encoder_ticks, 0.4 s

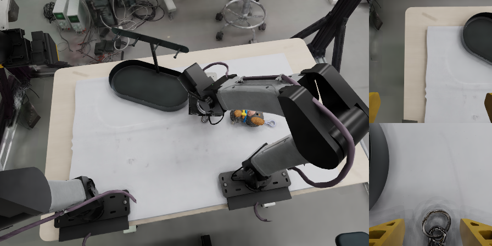R joints 30 80 34 -23 18 38, 258 -136 26, 45 -9 -89, -19 -98 1, 47. L joints 12 77 98 -84 6 11, 274 273 309, 47 1 -88, 0 -100 -1, 94. Camera -124 -2 696, 44 -8 -89, -17 -99 0
2392,2960,2430,1790,2258,2483,47,2187,2919,3166,1094,2114,2173,94

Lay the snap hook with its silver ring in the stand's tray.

2384,2963,2421,1795,2252,2473,47,2187,2919,3166,1094,2114,2173,94
